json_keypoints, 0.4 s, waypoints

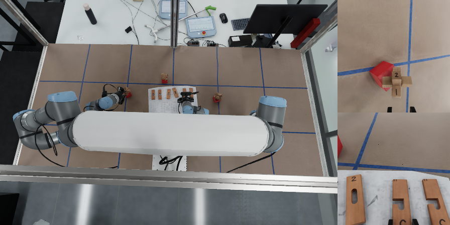R 471 -116 23, 65 0 -76, 5 -100 4, 30. L 436 371 165, 57 -18 -80, 81 -1 58, 28. Camera -181 -4 1635, 30 1 -95, 3 -100 -1
{"right": {"points": [393.1, -116.1, 114.1, 469.6, -90.9, 21.8, 472.3, -140.3, 23.8]}, "left": {"points": [367.5, 392.6, 260.8, 455.6, 370.7, 178.7, 416.2, 371.2, 150.6]}}

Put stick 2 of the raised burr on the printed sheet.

{"right": {"points": [393.3, -116.7, 159.7, 469.7, -87.1, 67.3, 472.8, -145.4, 69.6]}, "left": {"points": [367.6, 392.6, 260.9, 455.6, 370.7, 178.7, 416.1, 371.2, 150.6]}}
